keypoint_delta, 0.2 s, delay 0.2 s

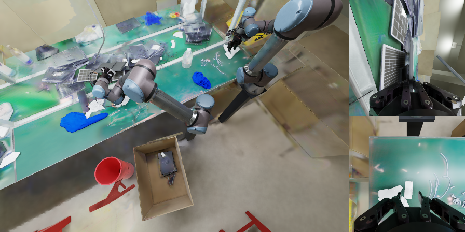R 524 869 1011, 0 100 0, -89 0 -46, 55. L -532 843 741, -12 38 92, -13 -92 37, 12. Camera 1728, 0 93 38, 100 0 0

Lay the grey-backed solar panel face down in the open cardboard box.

R500485500504501502496501498 L500478500502511496498489504
